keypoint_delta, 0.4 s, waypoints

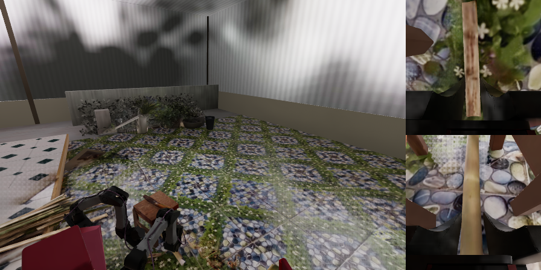R -271 1152 1049, -59 30 75, 79 2 62, 38. L -391 1153 904, 56 83 4, 7 0 -100, 25. Camera 1171, 0 33 95, 100 0 0

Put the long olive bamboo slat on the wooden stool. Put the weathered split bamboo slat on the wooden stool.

R520469482524495521463492475 L488431496489504500500504450
